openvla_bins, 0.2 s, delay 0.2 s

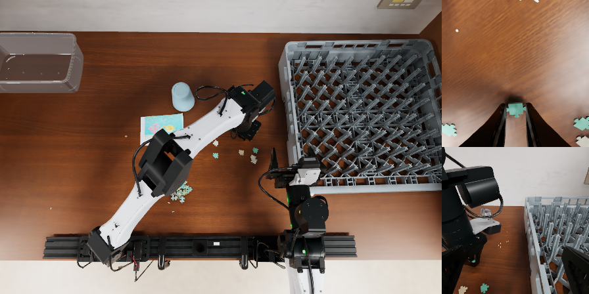R 187 13 743, -5 -92 39, 100 -3 4, 94. L 67 -49 927, 5 24 97, 83 53 -17, 20. Camera 885, 1 -30 -95

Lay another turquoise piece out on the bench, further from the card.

128 128 128 128 128 128 255 128 128 128 128 128 128 47
